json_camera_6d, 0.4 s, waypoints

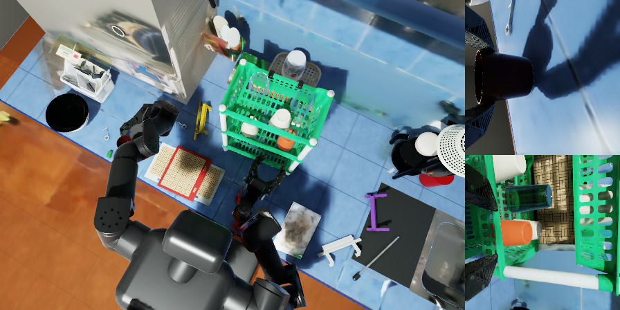R 160 17 1169, 52 -72 47, 85 51 -14, 65. L -506 -47 1447, -64 57 51, 55 81 -22, 73. Camera 1435, 0 -27 -96
{"right": {"position": [0.160, 0.017, 1.169], "rotation": [0.138, -0.466, -0.874, 0.846, 0.514, -0.141], "gripper": 0.065}, "left": {"position": [-0.506, -0.047, 1.447], "rotation": [0.539, -0.134, 0.831, 0.546, 0.807, -0.224], "gripper": 0.073}}

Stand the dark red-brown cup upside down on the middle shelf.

{"right": {"position": [0.160, 0.018, 1.169], "rotation": [0.146, -0.468, -0.871, 0.842, 0.521, -0.139], "gripper": 0.066}, "left": {"position": [-0.506, -0.049, 1.444], "rotation": [0.541, -0.135, 0.830, 0.547, 0.807, -0.225], "gripper": 0.032}}
